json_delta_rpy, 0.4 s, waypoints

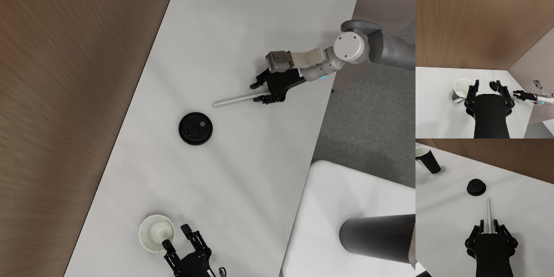R 499 -220 48, 66 39 -64, 51 -86 0, 29. L 570 178 190, 78 -62 -12, -48 -71 51, 52. Camera 517 133 1058, 6 -19 -98, -95 -30 0

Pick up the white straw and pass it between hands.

{"right": {"position": {"x": -11.7, "y": -12.0, "z": -5.0}, "rotation": {"roll": -0.8, "pitch": 1.3, "yaw": -0.1}, "grip": 0.38}, "left": {"position": {"x": -3.1, "y": -34.5, "z": 28.7}, "rotation": {"roll": -7.8, "pitch": 2.6, "yaw": 1.9}, "grip": 0.64}}
